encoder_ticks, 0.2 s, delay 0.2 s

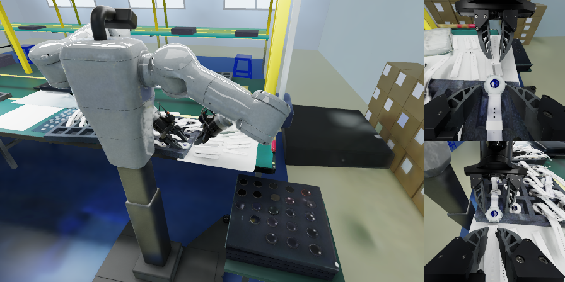R joints -154 -29 122 -128 17 1 59, 178 -200 57, 3 69 -72, 100 -5 0, 19. L joints 162 95 -115 -122 -91 -26 20, 185 -127 35, -3 -74 -68, -100 4 0, 53. Camera -600 -436 612, 81 17 -56, 21 -98 0
292,1719,3436,595,2238,2055,2719,19,3893,3134,735,659,1015,1758,2280,53

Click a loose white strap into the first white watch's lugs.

294,1722,3430,586,2238,2065,2710,0,3885,3164,741,664,993,1735,2279,53
